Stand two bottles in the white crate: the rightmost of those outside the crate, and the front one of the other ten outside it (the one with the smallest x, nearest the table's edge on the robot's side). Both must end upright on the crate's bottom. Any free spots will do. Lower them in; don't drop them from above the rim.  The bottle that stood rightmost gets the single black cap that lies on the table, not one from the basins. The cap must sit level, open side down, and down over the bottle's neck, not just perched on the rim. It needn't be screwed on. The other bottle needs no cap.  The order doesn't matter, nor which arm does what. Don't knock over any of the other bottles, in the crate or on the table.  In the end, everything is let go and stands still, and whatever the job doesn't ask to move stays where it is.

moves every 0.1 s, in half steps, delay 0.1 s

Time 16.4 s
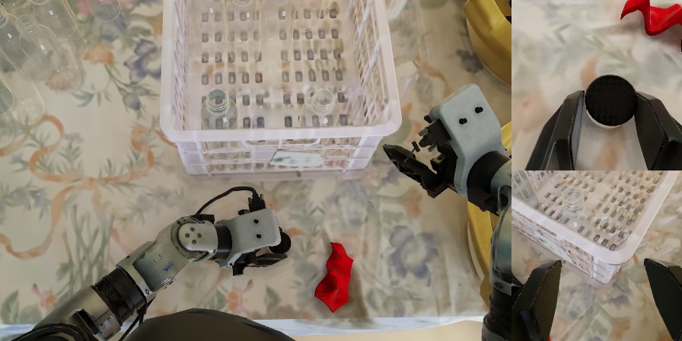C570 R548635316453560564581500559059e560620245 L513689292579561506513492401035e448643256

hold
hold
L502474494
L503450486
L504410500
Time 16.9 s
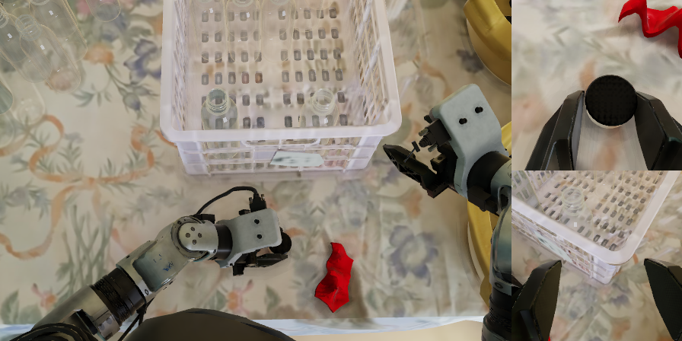C570 R548635316453560564581500559059e560620245 L513687291579561505512493401035e447643257

L506384520
L506370530
L506372530498500498490
L502376530
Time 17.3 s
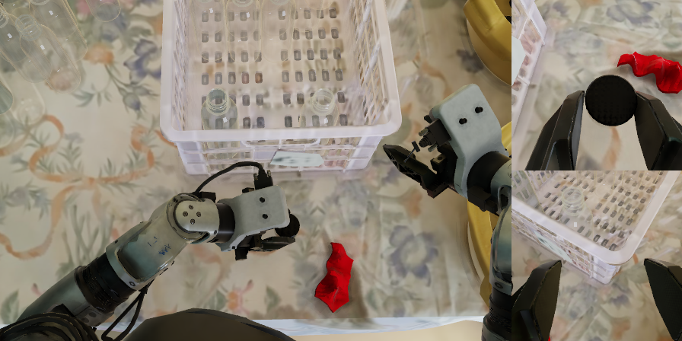C570 R548635316453560564581500559059e560620245 L515667295580560506511494401035e446640262

L500378530
L495386543494494502490
L491396557494488502490
L481438590492474501490
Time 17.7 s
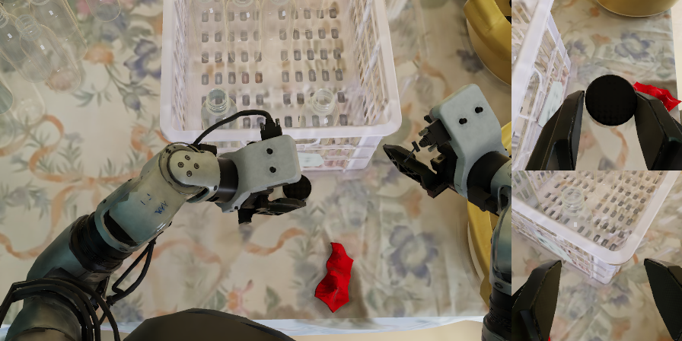C570 R548635316453560564581500559059e560620245 L516644302580560506511496401035e451632274

L475476614492462501490
L471506615494458500490
L475510608500462500490
L479512582502470500490
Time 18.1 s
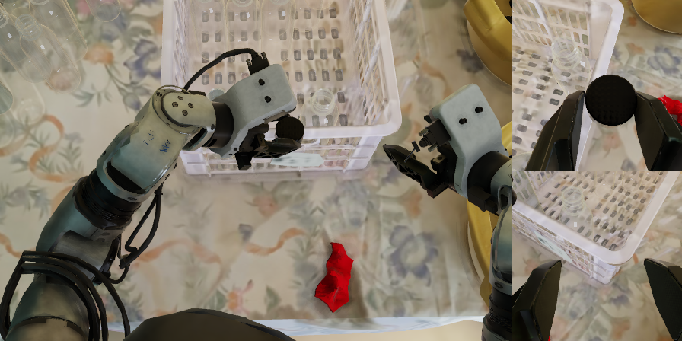C570 R548635316453560564581500559059e560620245 L514640319577561518529491405035e455626280

L483506564502478500490
L491498537502486498490
L494492521504492498490
L497490510
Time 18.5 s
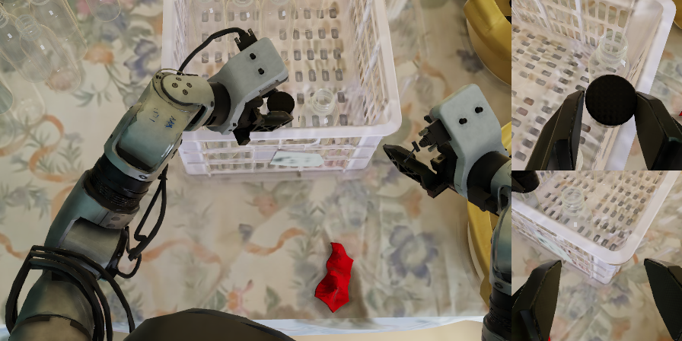C570 R548635316453560564581500559059e560620245 L512643328574562526540491409035e457625281

L497490508
L499490508
L498490506
L498492506
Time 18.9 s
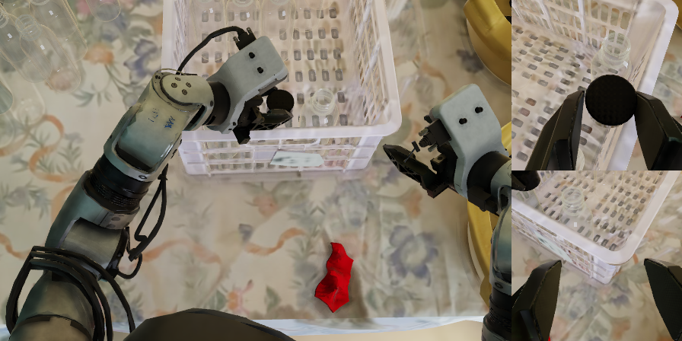C570 R548635316453560564581500559059e560620245 L511642329574561528541492409035e457625281

L500494504
L500496502
hold
hold
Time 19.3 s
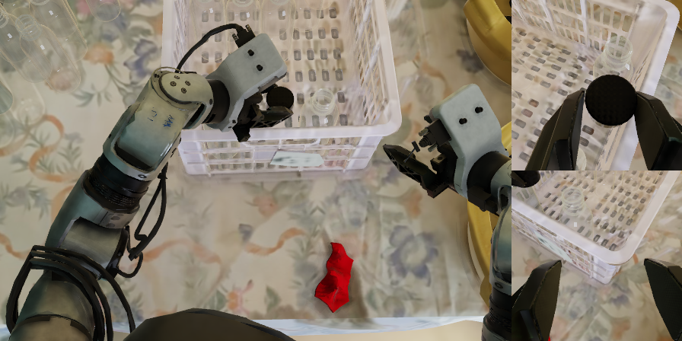C570 R548635316453560564581500559059e560620245 L511642329574561529541492409035e458625281

hold
L523500506
L547500512
L562504517
L562512517
L545514514
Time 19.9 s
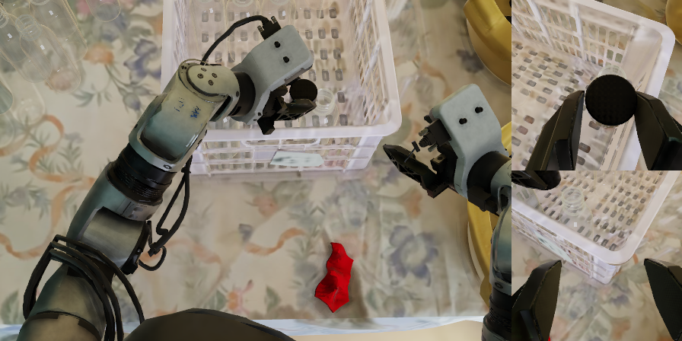C570 R548635316453560564581500559059e560620245 L520640331575559529541492409035e464623283

L533514509
L519510507
L514508503
L506508502
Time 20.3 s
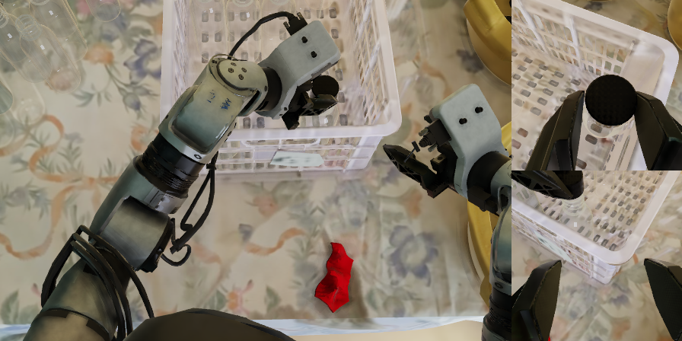C570 R548635316453560564581500559059e560620245 L526641333574560529542492409035e469620283

L506508498
L504510498
L504514498
L502520496
